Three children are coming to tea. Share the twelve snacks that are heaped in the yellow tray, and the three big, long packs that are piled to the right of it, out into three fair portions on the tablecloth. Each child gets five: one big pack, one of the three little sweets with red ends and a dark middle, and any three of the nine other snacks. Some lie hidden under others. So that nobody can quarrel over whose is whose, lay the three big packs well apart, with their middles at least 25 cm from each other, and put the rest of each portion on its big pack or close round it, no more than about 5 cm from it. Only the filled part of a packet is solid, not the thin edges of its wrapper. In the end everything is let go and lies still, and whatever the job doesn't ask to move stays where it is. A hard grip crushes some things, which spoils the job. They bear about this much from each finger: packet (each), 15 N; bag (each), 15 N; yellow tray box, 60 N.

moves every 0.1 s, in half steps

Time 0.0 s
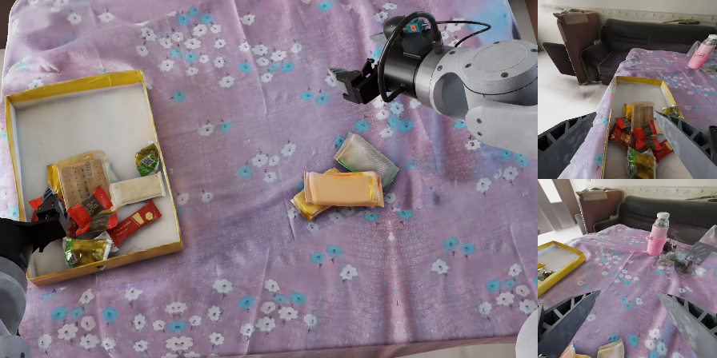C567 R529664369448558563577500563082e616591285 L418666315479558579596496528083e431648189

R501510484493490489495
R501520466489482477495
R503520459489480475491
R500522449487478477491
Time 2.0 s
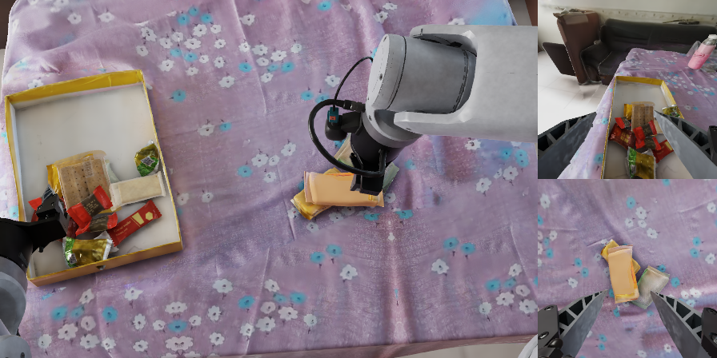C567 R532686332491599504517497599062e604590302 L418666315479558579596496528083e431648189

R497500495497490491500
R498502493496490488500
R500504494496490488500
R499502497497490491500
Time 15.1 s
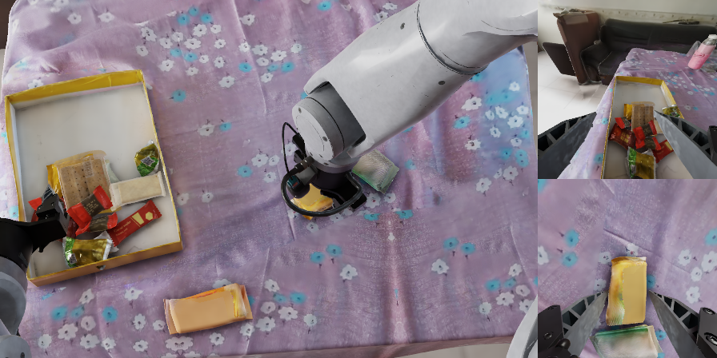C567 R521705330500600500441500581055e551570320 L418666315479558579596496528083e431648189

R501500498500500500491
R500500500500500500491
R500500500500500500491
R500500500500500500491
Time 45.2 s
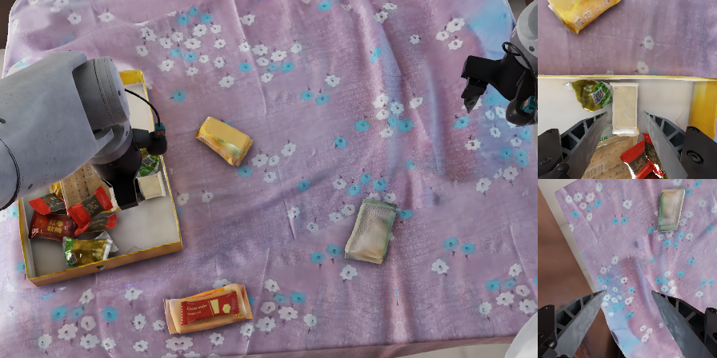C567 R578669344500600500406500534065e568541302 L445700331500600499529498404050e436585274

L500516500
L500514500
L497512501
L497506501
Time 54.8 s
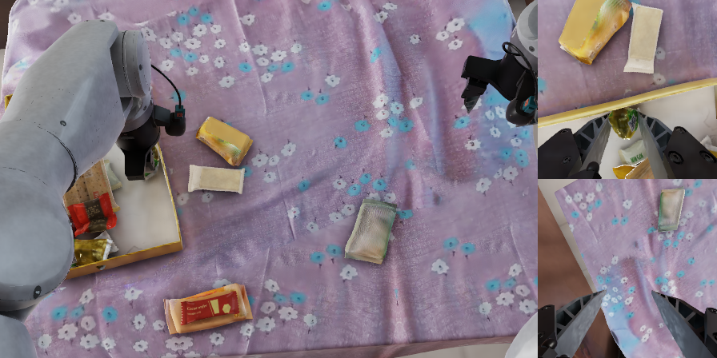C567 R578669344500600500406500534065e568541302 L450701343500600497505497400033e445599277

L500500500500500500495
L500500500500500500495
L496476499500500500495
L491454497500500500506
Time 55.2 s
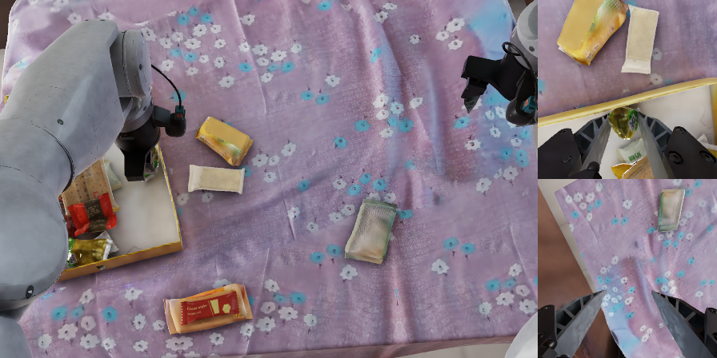C567 R578669344500600500406500534065e568541302 L450699342500600497505497400033e444596277

L493416502
L500392500
L530418493503502499500
L554458484502504501500
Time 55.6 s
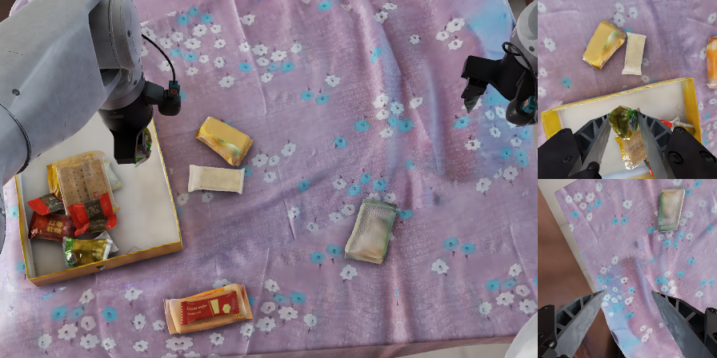C567 R578669344500600500406500534065e568541302 L452683341500600498505498400033e439583276

L572480474500506500500
L549484487
L547494486501504498500
L559502482500504500500
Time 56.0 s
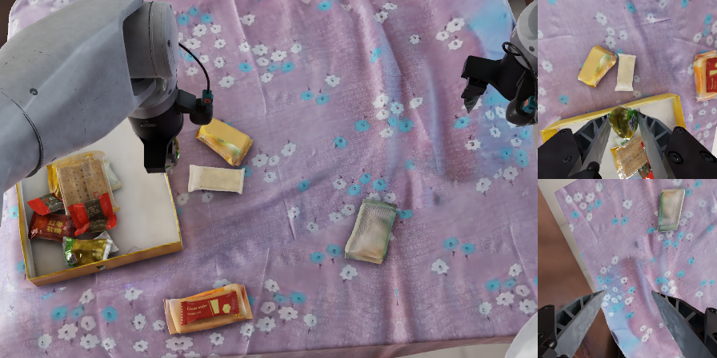C567 R578669344500600500406500534065e568541302 L463682337500600498502498400033e440579276

L573504476498508499500
L573504476500510500500e511504504
L571504477501508498500e511506504
L569508477499508496500
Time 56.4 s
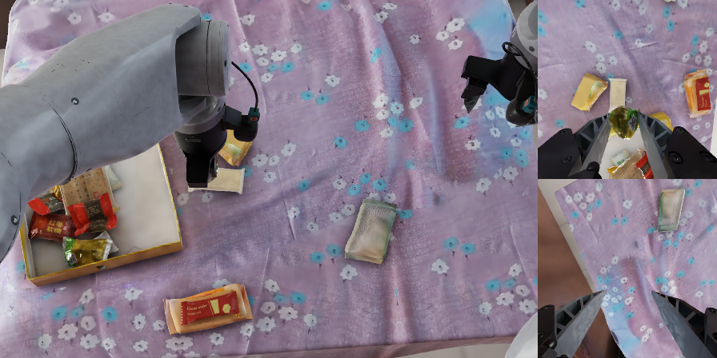C567 R578669344500600500406500534065e568541302 L477683332500600498496498400033e443580277

L565508477500510500500
L570508475500510500500
L558506479498508499500
L556506479498510499500
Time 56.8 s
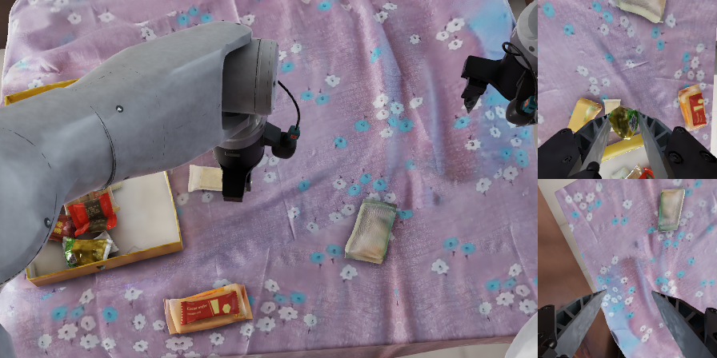C567 R578669344500600500406500534065e568541302 L487685329500600498491497400033e448580278

L565506477500512500500
L551504481501508498500
L548506482501508498500e513516504
L555508481500512500500e521520505
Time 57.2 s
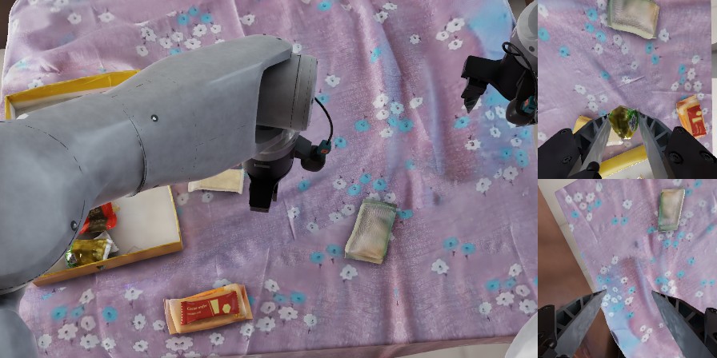C567 R578669344500600500406500534065e568541302 L498686325499600498483498401033e453582279

L571510471498514499500
L567510476498514499500
L560514480500512500500
L555516481500512500500
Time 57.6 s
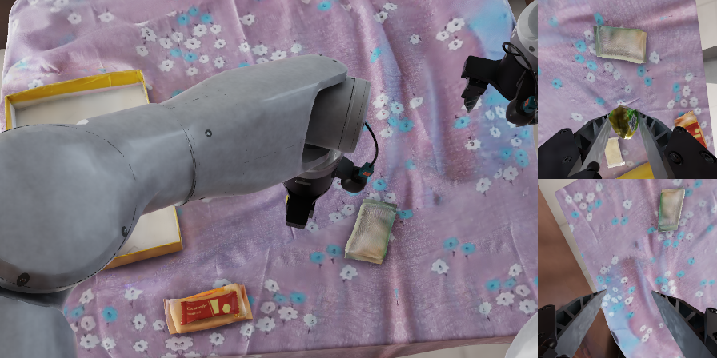C567 R578669344500600500406500534065e568541302 L511689320499600498474497403033e460585280

L551518481500512500500e522532503
L547520484501510498500e521538501
L546524482499506497500
L539522486500506500500
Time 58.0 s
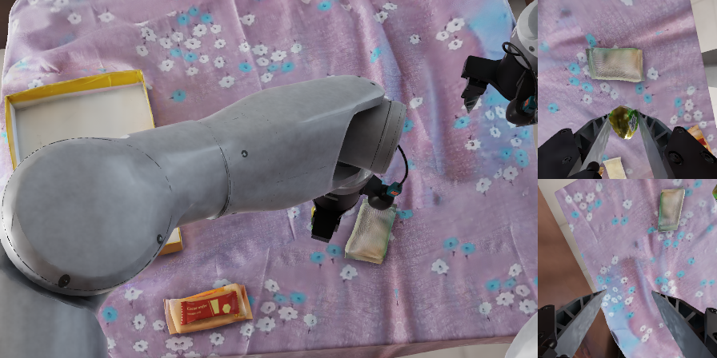C567 R578669344500600500406500534065e568541302 L520693317499600498468498405033e464591281

L523514493
L514516496e504528499
L509520497500502500500e501534498
L516522491
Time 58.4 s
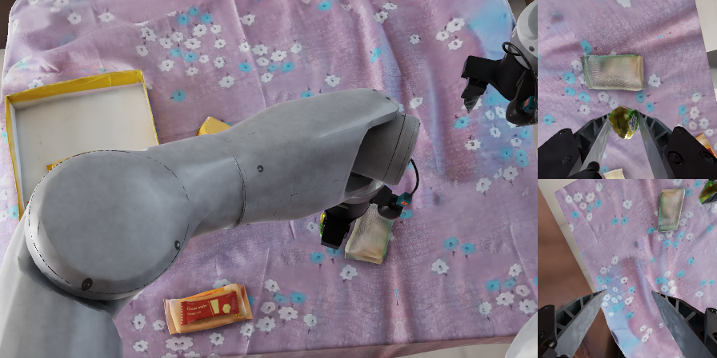C567 R578669344500600500406500534065e568541302 L523697316499600498466498406033e467596280

L509512497
L504510499
L500512500
L500514500e495526496
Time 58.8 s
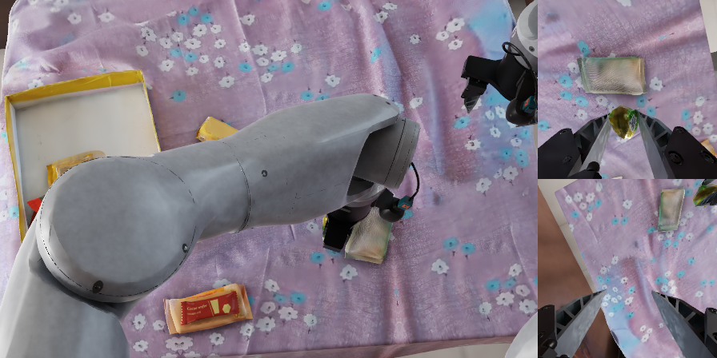C567 R578669344500600500406500534065e568541302 L523699316499600498465498406033e467598280

L500514500e493530496
L503516497
L500510500
hold
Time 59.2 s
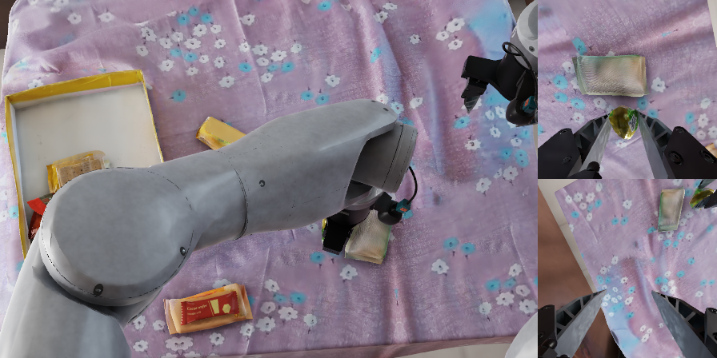C567 R578669344500600500406500534065e568541302 L524701316499600498466497406033e467602280

hold
hold
hold
L500498500500500500518
L500498500500500500518
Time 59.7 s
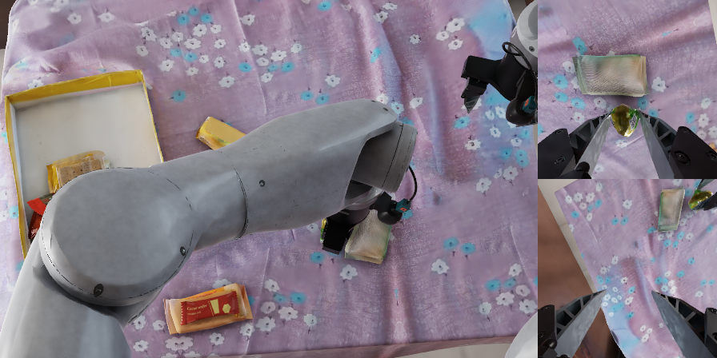C567 R578669344500600500406500534065e568541302 L524701316499600498466497406044e467602280

L500496500500500500511
L500496500
L499472502e485498501
L499450502e478486503
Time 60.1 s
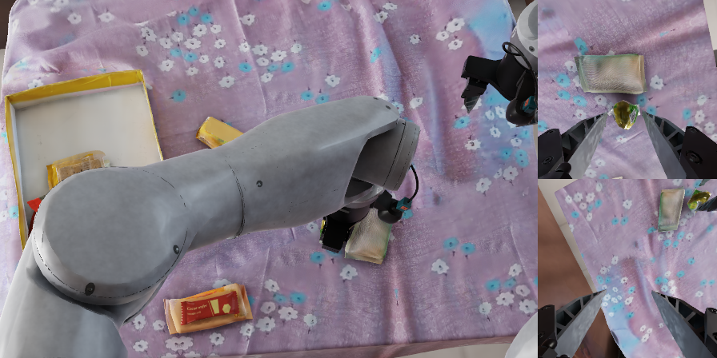C567 R578669344500600500406500534065e568541302 L523698316498600498466497406050e465601280

L485422499501496498500
L463404502504494499500
L442422508504492499500
L435452506504490499500
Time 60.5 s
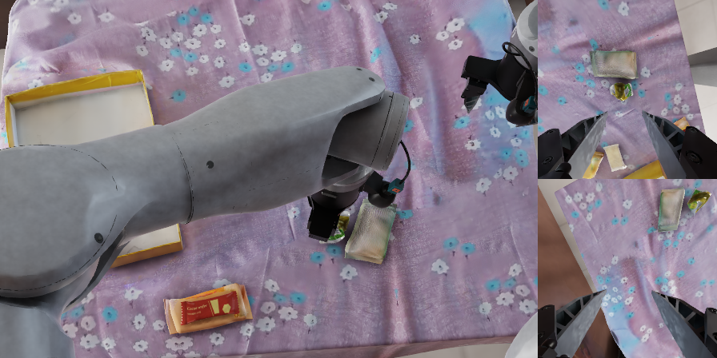C567 R578669344500600500406500534065e568541302 L516684316499600500470499405050e455592280

L430468502504490501500
L458478501502494501500
L454488504504490499500
L439494500504488499500
